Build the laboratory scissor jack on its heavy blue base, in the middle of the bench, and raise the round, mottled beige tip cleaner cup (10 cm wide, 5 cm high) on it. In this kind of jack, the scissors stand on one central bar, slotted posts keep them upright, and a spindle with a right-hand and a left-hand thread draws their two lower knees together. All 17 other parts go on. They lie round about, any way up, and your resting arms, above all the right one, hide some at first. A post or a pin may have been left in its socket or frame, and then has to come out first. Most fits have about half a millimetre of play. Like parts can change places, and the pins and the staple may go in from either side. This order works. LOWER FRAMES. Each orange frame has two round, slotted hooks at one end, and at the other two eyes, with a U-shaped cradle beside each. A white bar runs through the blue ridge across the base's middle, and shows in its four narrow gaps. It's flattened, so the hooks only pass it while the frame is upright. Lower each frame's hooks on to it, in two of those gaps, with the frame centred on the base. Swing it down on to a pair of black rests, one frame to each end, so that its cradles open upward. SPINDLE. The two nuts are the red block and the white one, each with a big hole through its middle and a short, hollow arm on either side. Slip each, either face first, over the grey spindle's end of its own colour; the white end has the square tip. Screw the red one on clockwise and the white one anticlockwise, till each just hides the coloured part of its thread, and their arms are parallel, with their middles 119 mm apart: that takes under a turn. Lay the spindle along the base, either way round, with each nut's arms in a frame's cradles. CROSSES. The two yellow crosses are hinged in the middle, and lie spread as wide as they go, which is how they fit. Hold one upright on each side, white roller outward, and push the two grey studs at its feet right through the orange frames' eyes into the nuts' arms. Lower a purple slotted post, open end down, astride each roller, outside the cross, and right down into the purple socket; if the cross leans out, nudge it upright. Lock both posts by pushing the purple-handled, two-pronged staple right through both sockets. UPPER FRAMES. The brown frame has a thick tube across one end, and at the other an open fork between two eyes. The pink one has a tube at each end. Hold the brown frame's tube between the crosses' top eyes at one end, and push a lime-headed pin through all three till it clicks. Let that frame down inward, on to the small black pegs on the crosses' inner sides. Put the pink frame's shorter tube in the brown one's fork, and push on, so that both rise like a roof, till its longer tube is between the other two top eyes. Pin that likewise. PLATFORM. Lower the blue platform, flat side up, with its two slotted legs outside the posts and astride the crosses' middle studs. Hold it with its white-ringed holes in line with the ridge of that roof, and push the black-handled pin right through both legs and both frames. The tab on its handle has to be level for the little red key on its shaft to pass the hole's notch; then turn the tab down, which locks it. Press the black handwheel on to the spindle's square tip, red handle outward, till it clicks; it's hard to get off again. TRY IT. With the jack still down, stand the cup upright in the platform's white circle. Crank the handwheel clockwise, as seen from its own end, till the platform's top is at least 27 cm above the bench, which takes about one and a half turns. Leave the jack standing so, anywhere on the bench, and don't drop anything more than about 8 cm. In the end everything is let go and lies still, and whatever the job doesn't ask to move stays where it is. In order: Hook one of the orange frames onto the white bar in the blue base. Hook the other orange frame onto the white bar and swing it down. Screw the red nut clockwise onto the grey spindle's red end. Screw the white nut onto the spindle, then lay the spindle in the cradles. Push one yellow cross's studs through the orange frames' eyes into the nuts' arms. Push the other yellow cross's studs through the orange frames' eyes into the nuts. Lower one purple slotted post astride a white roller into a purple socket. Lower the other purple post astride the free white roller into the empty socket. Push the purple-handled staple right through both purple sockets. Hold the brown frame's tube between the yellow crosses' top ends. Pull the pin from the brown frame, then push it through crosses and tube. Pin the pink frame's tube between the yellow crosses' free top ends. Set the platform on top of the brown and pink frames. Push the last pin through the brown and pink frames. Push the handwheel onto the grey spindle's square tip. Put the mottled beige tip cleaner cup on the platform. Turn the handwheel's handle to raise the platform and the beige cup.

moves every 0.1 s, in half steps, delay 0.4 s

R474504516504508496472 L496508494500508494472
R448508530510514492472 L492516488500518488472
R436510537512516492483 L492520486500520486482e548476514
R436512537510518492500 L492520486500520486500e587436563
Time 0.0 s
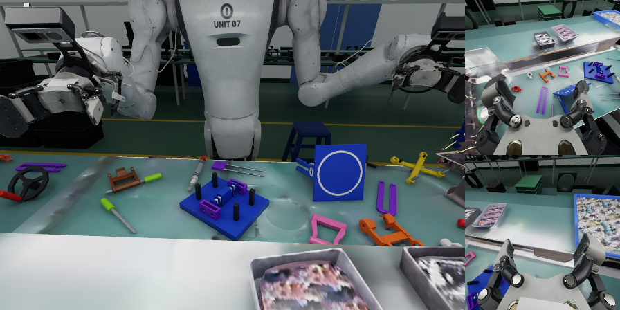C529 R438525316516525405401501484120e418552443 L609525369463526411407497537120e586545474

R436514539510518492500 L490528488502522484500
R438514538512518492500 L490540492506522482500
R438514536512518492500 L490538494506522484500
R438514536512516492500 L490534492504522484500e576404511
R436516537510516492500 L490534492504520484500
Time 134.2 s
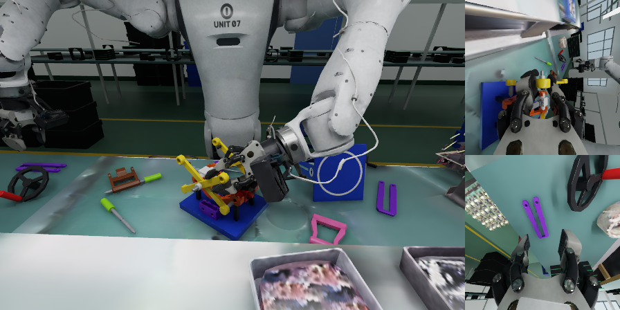C529 R352575396495600496478495403058e369462460 L490560337410537478458416533014e577476391

R502518512504492498500e502494480
R502514510502492498500e506488478
R500512512504492498500
R500512510504494498500
R502514508502494498500
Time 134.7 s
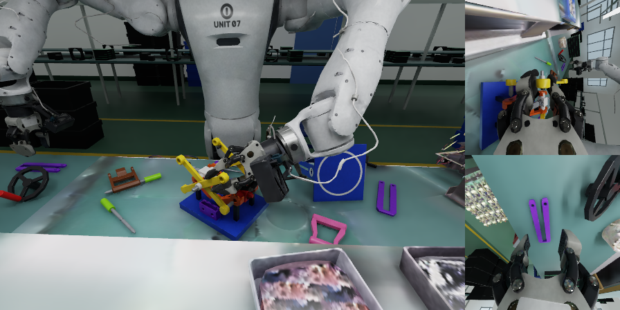C529 R352580399498600498488498401058e369462457 L490560337410537478458416533014e577476391

R502510506e504494482
R502506504e504490484
R498502504
hold
hold
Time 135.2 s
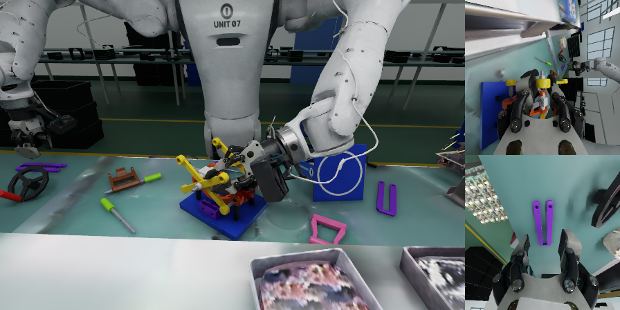C529 R353583400500600500494500400058e370462454 L490560337410537478458416533014e577476391

hold
L504498504
L506496506500500504490
L506498504
L506502504
L508502508
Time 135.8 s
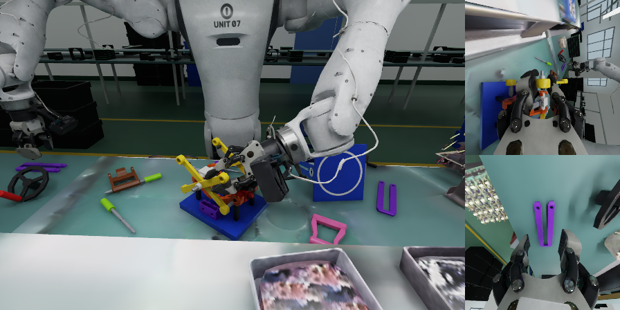C529 R352583401499600501494500400058e370461452 L490560337410537478458415533014e578476391

L510502510
L510500510
L508500508
L508502510
L508502512
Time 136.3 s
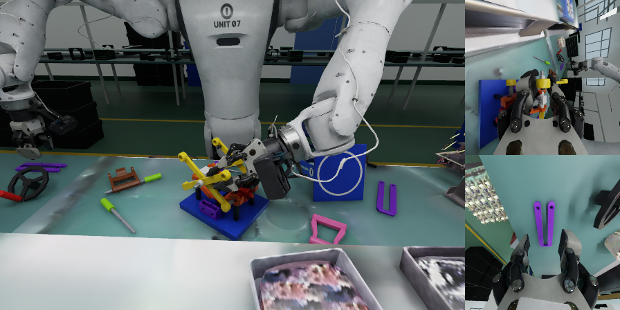C529 R352583401499600501494500400058e370461452 L491560338409535478459415533014e579476391

L508504514
L506502510
L506502512
L508502514
L510502516
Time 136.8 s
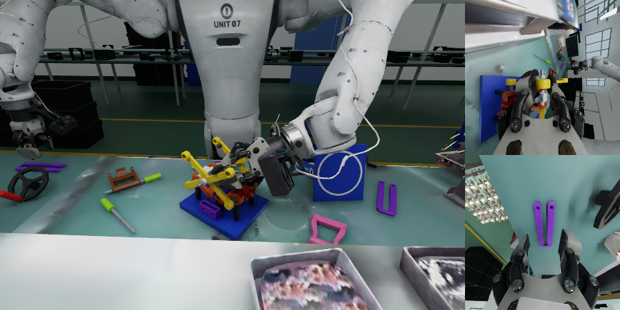C529 R352583401499600501494500400058e370461452 L493560340409535477459415533014e580475392

L508502512
L504500504
hold
hold
hold
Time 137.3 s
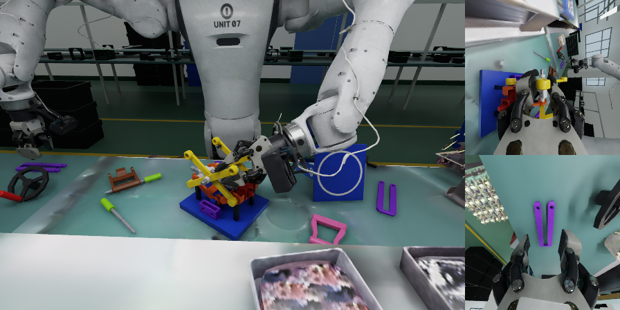C529 R352583401499600501494500400058e370461452 L495560343409535478459415533014e581474392

L500504502504508496490
L496506500510514492490
L498502496506508496490
L500500498
hold
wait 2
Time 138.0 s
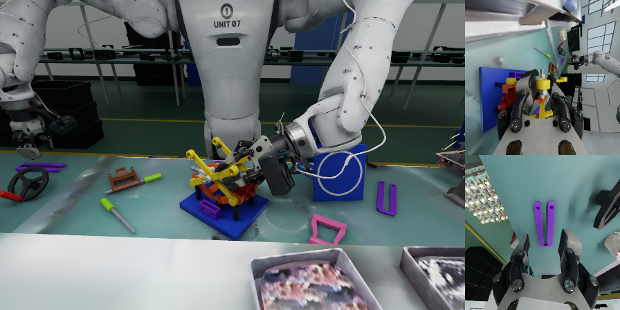C529 R352583401499600501494500400058e370461452 L495561343409539485458415532014e581474392

hold
R500518498
R500534496
R500536498
R498522500
R498516502e500508486
R498516500e500506484
R498516504
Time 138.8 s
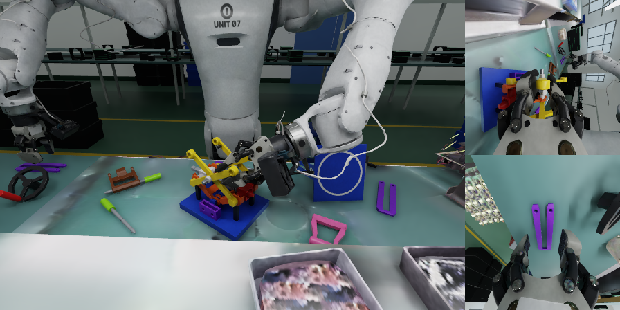C529 R352588400499600500494500400058e369465452 L495561343409538485459415532014e581474392

R500516502
R498516502
R498514500
R498512500502500500491
R500508500502500498491
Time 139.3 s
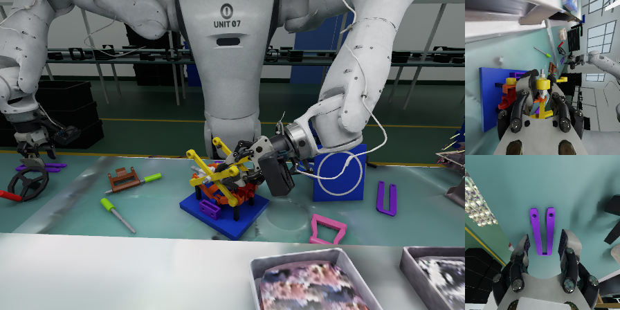C529 R352592400499600500494500400058e368468450 L495561343409538485459415532014e581474392

R500504500500500500495e502494488
Re504490488
R498500504
hold
hold
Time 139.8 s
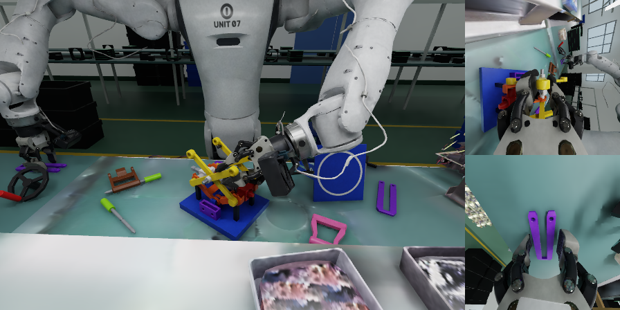C529 R352595400500600500494500400050e367471450 L495561343409538485459415532014e581474392

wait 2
R500500502500500500460
R500500500500500500460
R500500502500500500461
R500500502500500500461
R500500500500500500461
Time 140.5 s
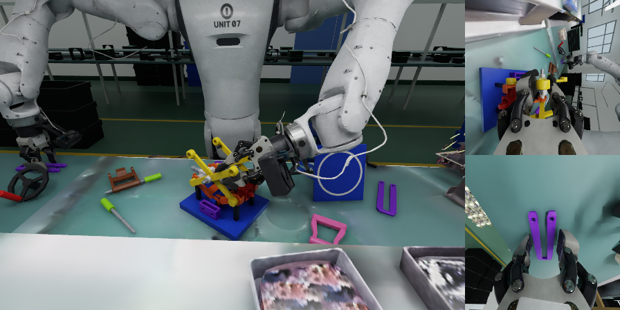C529 R352595400500600501494501400040e368470449 L495561343409538485459415532014e581474392

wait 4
R506470500500502496490 L500498500
R512440498500502494490 L500496500498500498490
R508440496498502496490 L500496500
R530456496498508486490 L500496500500500500514
R554464496498514474490 L500498498500500500513
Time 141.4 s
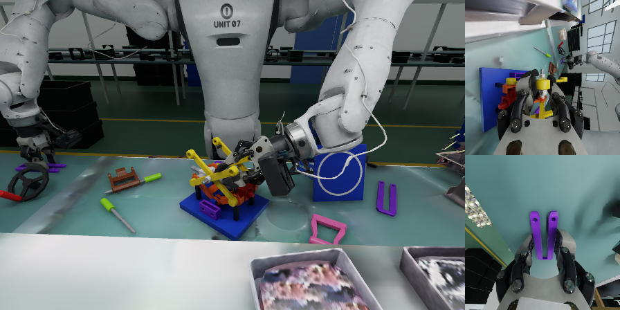C529 R353593401501600501493501400040e368468449 L495561343409538485459415532014e581474392

R538476496498510482490 L500498498500500500510
R538480496498510480490e508482492
R558476494500516472490e508484492
R534484498500510484490
R538484494498508482490 L516494502
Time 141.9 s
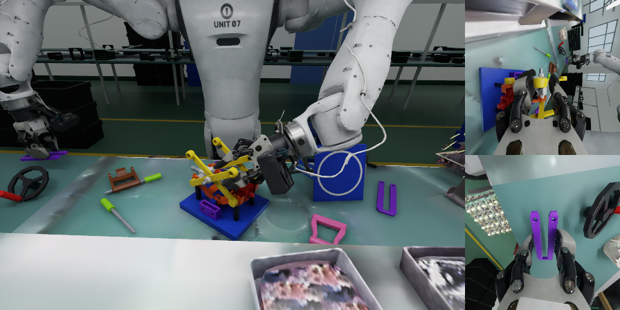C529 R361581399514599498486500401040e371459449 L494560343409539485458415532026e581473392

R556476492500514472490 L530488504
R540482494500510482490e506490488 L524492504e528496510
R538484492500510482490e508488486 L534486508e538494516
R556476492500514472490 L550476512
R538482492500510482490 L538482506
